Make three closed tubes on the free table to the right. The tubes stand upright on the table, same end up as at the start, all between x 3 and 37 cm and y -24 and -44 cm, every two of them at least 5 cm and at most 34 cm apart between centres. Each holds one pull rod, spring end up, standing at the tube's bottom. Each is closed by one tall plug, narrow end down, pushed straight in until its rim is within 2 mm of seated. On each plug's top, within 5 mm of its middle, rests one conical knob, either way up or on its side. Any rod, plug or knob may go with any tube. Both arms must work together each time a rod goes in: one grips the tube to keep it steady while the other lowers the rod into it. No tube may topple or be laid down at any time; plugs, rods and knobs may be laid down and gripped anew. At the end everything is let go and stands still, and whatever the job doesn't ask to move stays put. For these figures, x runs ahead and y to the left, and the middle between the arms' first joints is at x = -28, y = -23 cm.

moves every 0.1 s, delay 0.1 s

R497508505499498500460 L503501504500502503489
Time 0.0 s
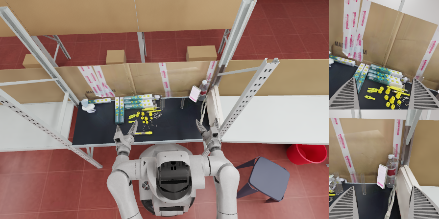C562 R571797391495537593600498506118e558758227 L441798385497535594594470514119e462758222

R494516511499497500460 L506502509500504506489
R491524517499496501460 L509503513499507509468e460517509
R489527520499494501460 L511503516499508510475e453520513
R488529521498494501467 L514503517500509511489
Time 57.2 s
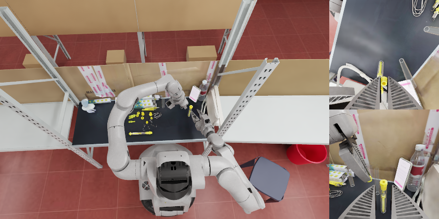C562 R555815414474544586596500529033e602780259 L541819426529594516451500587014e455703373

L520492504
L518494502
L514496502
L511496502
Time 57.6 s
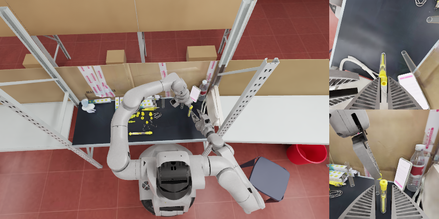C562 R555815414474544586596500529033e602780259 L548817427530594516452500588014e463701372

L509497501e514492495
L505498501e510492495
L506497503
L504501502
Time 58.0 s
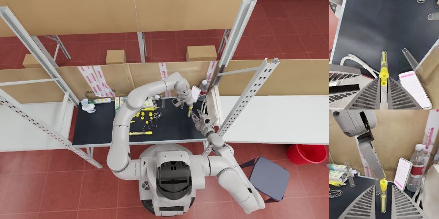C562 R555815414474544586596500529033e602780259 L551816427529594516452500588014e468700370

L502504501
L502506501
L502506501
L502504501
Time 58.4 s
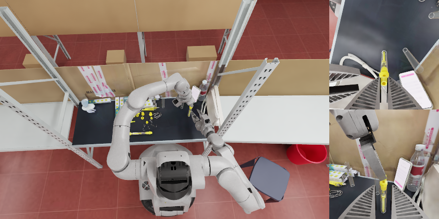C562 R555815414474544586596500529033e602780259 L551818428529594516452500588014e469700370

L501501501
hold
hold
L501503501
L500507501
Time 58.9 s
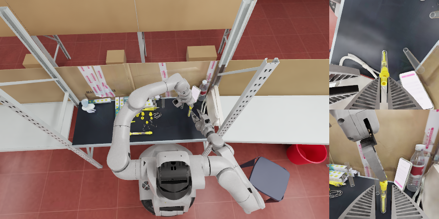C562 R555815414474544586596500529033e602780259 L552818428529594516452500588014e469701370

L500507500
L501506499
L501503500500501500514
L500501501500501500512
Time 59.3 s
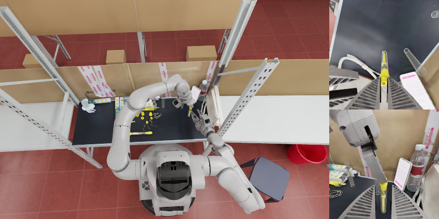C562 R555815414474544586596500529033e602780259 L552821428529594516452500588015e469702371

L500500500500500500508
hold
hold
hold
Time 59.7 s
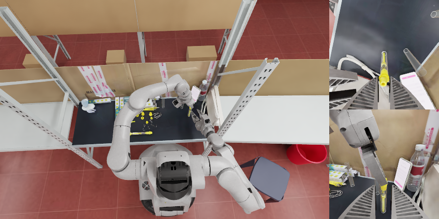C562 R555815414474544586596500529033e602780259 L551821428529594516452500588024e469702371

L497491499
L493482497
L478484496501503502500
L466491494501506504500
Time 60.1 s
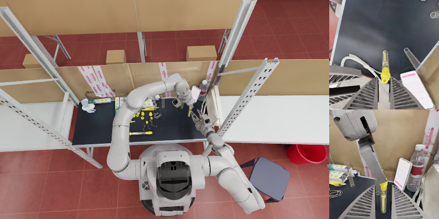C562 R555815414474544586596500529033e602780259 L549816426530594516454500589024e465699371

L464495494501505504500
R497502503500502500500 L464500497501505504500
R494505505500504500500 L461506501502506505500e480488499
R492507507500505500500 L460508501501507505500e481489498
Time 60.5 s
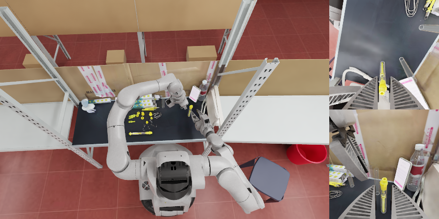C562 R555816415475544586596501528033e601781259 L537817423526596514461497592024e457696371

R497504506501503499500 L477502502501505502500
R493508507500506499500 L478505505501504502487
R486513509500510499500 L472511508501506503487
R483514512500511500500 L466514509501507504493
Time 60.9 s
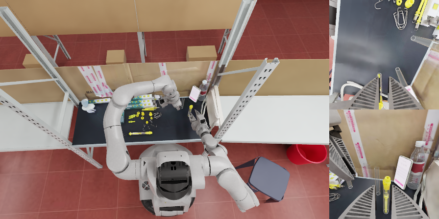C562 R551819416482544588598501520033e596784261 L525820424522597513469494595014e452694370

R491508510501508500500 L479508506501504502500
R490508508501508499500 L480509507500504502500
R485512507501510499500 L474514511501505503500
R481512509501512500500 L469516514501505503500
